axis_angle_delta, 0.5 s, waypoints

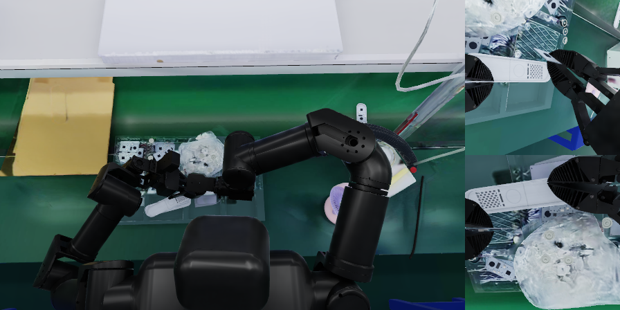R 350 -25 114, 41 0 -91, 91 -9 40, 3. L 311 79 85, -13 -77 -62, -98 0 20, 1. Camera 18 -12 1161, 36 -1 -93, -2 -100 1

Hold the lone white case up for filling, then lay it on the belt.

right position: -2.8 1.4 -0.8; rotation: -0.20 -0.86 0.47 10.8; gripper: 0.0
left position: 0.0 0.0 0.1; rotation: 0.54 -0.81 -0.23 0.1; gripper: 0.0
